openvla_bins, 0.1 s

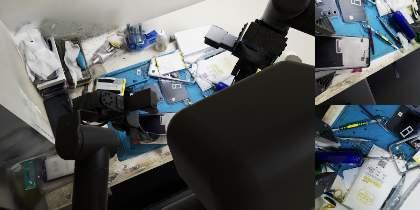R 235 -60 872, 0 36 93, 54 -78 30, 57. L -4 56 854, 59 24 77, 6 94 -34, 72. Camera 862, 0 -36 -93

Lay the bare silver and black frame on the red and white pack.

128 128 128 128 128 128 131 127 129 128 127 127 130 126
